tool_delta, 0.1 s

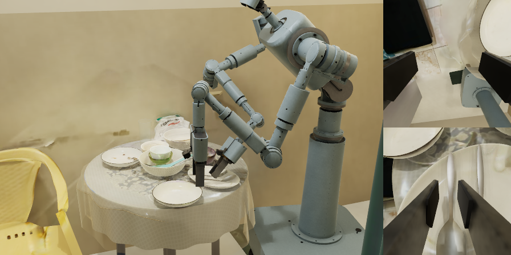R 99 834 1698, -61 75 -27, -23 15 96, 26. L 24 685 1364, 0 100 -3, -10 3 99, 88. Camera 882, 0 34 94, 100 0 0

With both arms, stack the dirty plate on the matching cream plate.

R508498493500500500499 L500500500500500500500
